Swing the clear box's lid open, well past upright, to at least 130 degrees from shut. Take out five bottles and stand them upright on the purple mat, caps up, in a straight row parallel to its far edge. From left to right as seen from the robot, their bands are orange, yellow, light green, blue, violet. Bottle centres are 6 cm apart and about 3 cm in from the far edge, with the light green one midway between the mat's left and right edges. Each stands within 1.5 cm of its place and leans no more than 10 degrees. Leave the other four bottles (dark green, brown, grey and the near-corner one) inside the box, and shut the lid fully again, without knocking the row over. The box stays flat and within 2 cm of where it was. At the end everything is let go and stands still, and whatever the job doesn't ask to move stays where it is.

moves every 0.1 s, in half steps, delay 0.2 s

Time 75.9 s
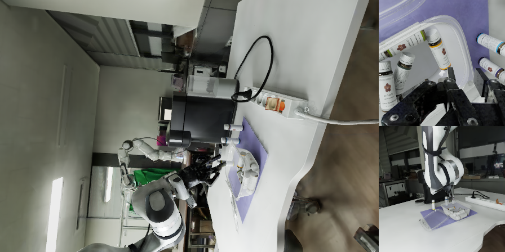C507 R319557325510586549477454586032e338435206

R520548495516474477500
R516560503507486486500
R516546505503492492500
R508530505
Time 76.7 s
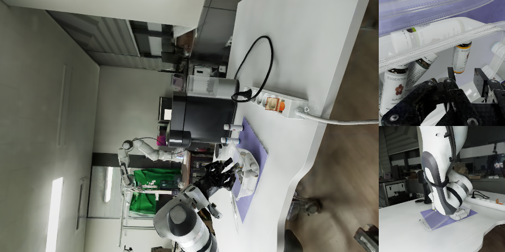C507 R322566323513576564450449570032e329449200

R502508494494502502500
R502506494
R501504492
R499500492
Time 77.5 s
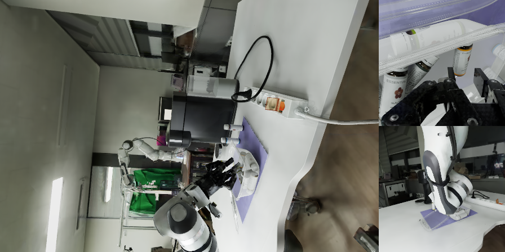C507 R322567323512577563451450571032e330448202

R508502495
R506502496
R504500496
hold
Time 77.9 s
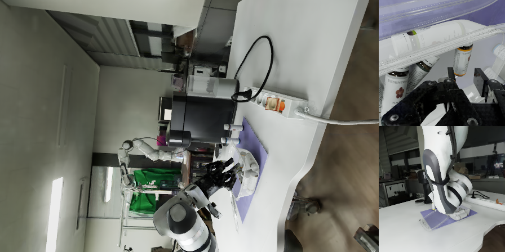C507 R323568323513577562451451572032e330447202

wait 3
R496506506
R493512514
R489520519
R484526525
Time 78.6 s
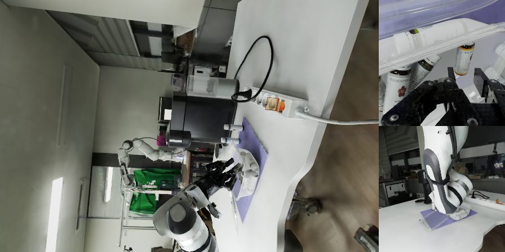C507 R323568323513578562451451572032e330447202

R484534531
R486540535
R492540534
R494536530
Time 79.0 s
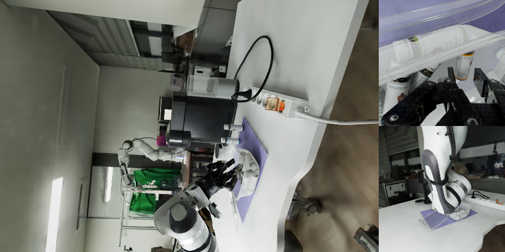C507 R321570323513579560452452573032e330448203

R496530524504498498494
R497524520504498498494
R497520518504498500495
R497520516
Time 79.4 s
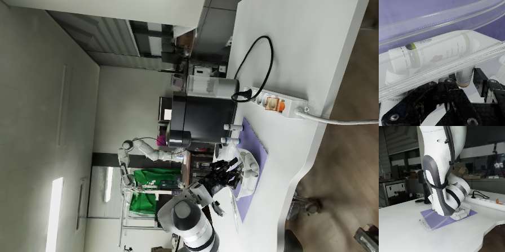C507 R321572324513579560452452573026e329451204

R499520516
R499520516
R499520516
R499520516
R499520514504498500475
R501518510504498498475
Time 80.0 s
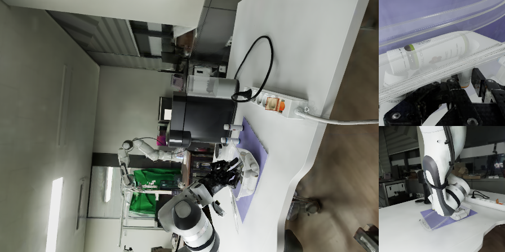C507 R320573325513578561452452573026e329451205

R504516506504500498477
R504516502502500498480
R504516502502500498480
R504516502502500498480
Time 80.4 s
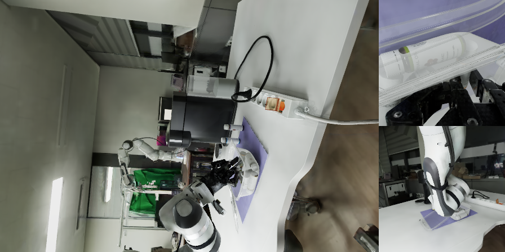C507 R320573326512578561451451572021e329452205

R504516502
R504516502
R504516502
R504516502
R506502498
R508486497
R511460493
R513434489
R513426487501490488490
R509424485499480480490
R505434480496468472490
R507444480492464465490
R507448482491456457490
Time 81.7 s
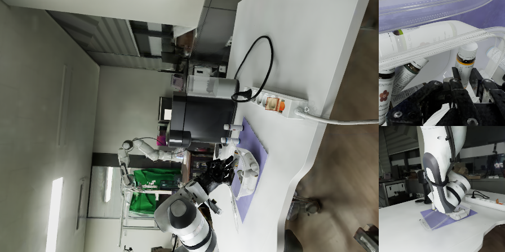C507 R320566327513576564443453567021e330449203

R507446484489450451490
R503442486488440441490
R499440486487432433490
R495440488487428427490
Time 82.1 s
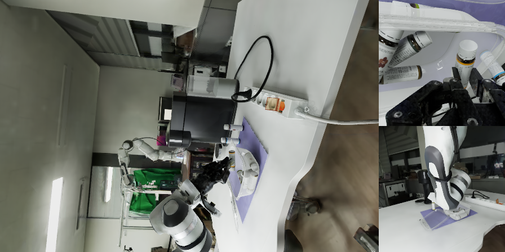C507 R320562326514575565420470552021e330446201

R491442487487426423490
R485444489485424423490
R481446491485424421490
R472448494485426421490
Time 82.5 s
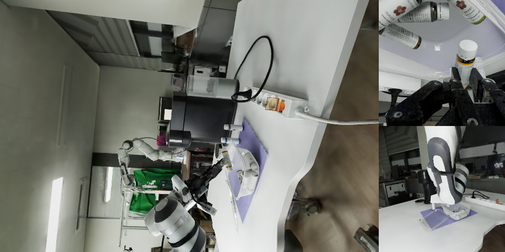C507 R318557326517573566402506518021e331443199

R468448500485426421490
R462450501485428419490
R458450503485428419490
R454452505484428417490
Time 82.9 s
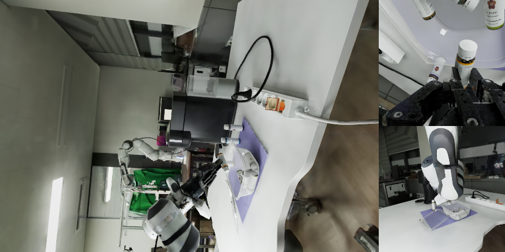C507 R314554325519571568413544479021e332441198

R448458504482430417490
R442464504480432416490
R437466508480432416490
R433466510480432416490
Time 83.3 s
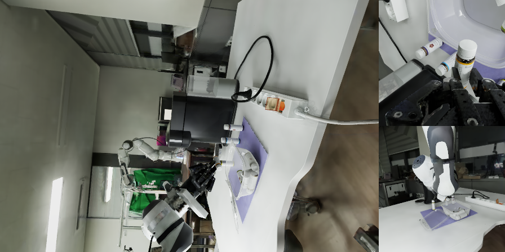C507 R307551326524567571451571449021e332440199

R429468511480434416490
R425470511480436414490
R421474511478436412490
R415478512478438412490
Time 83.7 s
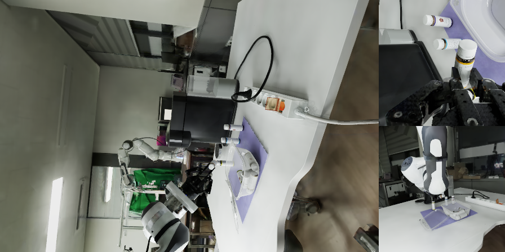C507 R297549327527563573503575434021e333440203

R413484514480440410490
R409494516480442408490
R407508516480442406490
R409528514482448407490
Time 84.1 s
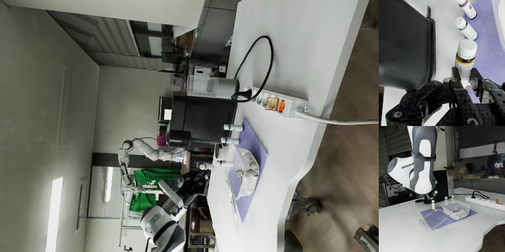C507 R285546328531559575553554435021e333445207

R413544514484452409490
R431566509489462421490
R445584506495468431490
R468586500497478454490
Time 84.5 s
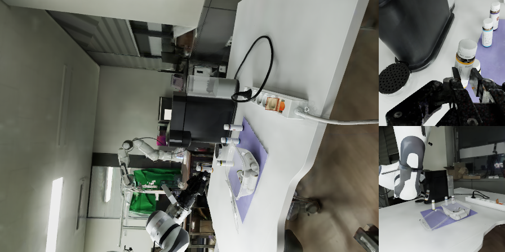C507 R275550329537552577584518448021e330456211

R480580495500486470490
R489560491501492482490
R491542489501494488490
R489520489501496492490
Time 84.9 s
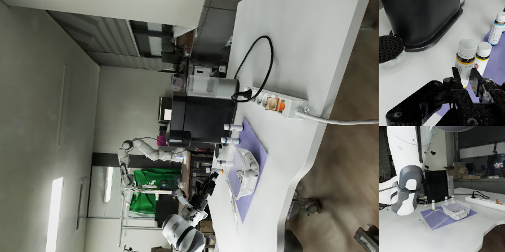C507 R273563329539546579589502454021e329470213

R487506491500496494490
R487500491500496494490
R489498491500496494490
R491500491500496494490
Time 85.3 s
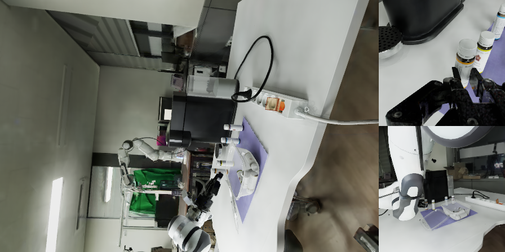C507 R273565329539546580589502455021e329473213

R491500489500498494490
R491502489500498494490
R493502491
R494502494
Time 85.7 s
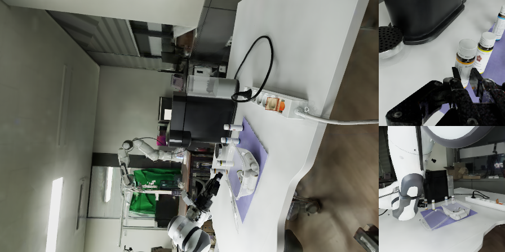C507 R273565328539545580590501456021e328474213

hold
hold
hold
R502496502
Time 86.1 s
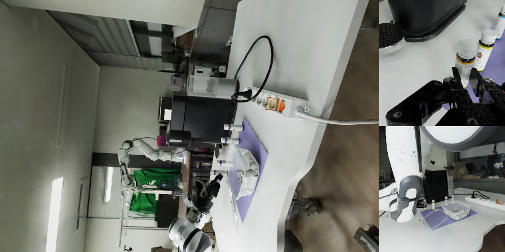C507 R272566327539545580590499456021e328475213

R502496502
hold
hold
hold
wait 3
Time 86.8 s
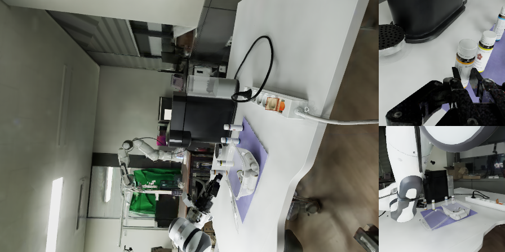C507 R272565328540544581590499456021e328475213

R500508498
R500514498
R500522496
R500528496
R498528498
R496524498
R496518500
R496512502
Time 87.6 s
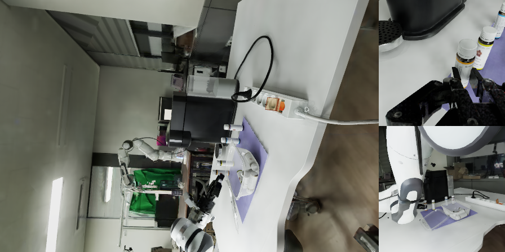C507 R273568327540544581590498457021e328476213

R496510502500502504525
R496508502500502504525
R498508502500502502525
R502506502500502502516
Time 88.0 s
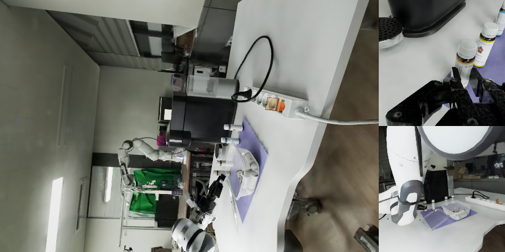C507 R272569327539544581590499457030e328478213

R502506502500500502507
R502504500
hold
hold
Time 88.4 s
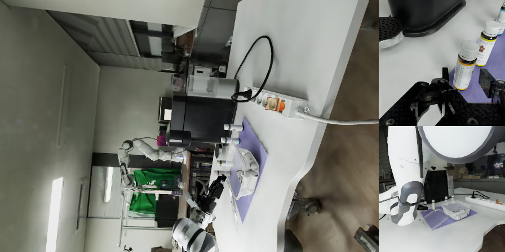C507 R272570328540544580590499456046e328478213

hold
hold
hold
hold
R493486483
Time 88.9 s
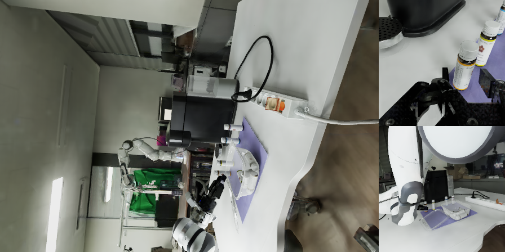C507 R272570328540544580590499456046e328478213

R486474467
R485444453498500500500
R488418441496502502500
R501414450487512511500
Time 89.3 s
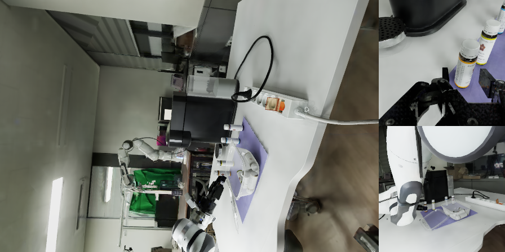C507 R270568326538544581590500457046e328476212

R515422459481522519500
R532430468470538532489
R544436473461550541489
R556438476456560551492
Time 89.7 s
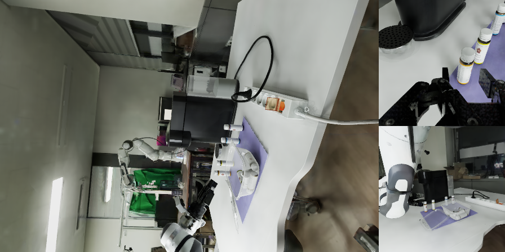C507 R267557321539553576587507451043e329466211

R566438476456568555500
R578444473458574557500
R586452468462578558500
R595464464466580556500
